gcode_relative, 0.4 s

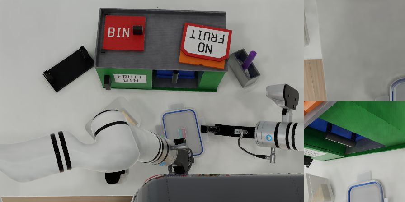R 287 -94 16, 23 76 -61, 10 -64 -76, 5. L 210 -48 18, 0 -47 -88, 100 1 0, 0. Camera 101 44 791, 32 -1 -95, -2 -100 0

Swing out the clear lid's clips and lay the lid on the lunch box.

T1 G91 G1 X0.5 Y-0.2 Z0.0 A0.0 B0.0 C0.0 S0.0
T2 G91 G1 X-0.4 Y0.6 Z34.8 A0.1 B0.1 C0.0 S0.0
